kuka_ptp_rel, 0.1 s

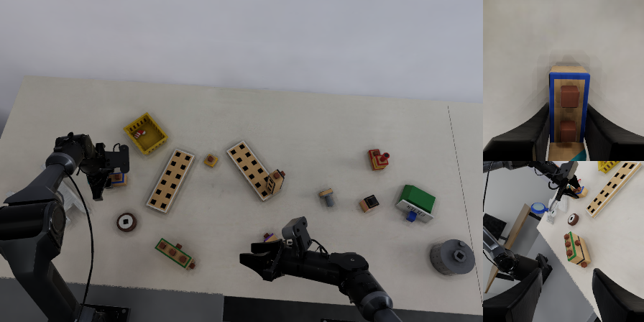R joints 19 74 -22 -84 -55 101, 179 -57 176, 16 91 -38, 50 -41 -76, 55. L joints 12 121 -77 -2 51 92, 384 365 21, 0 -1 -100, -99 -17 0, 31. Camera 71 -36 966, 39 2 -92, 6 -100 0

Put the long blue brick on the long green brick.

R: GRIP(55.8)
L: PTP_REL {A1 -2.28, A2 -2.13, A3 1.22, A4 0.22, A5 0.86, A6 -0.74}
L: GRIP(0.0)
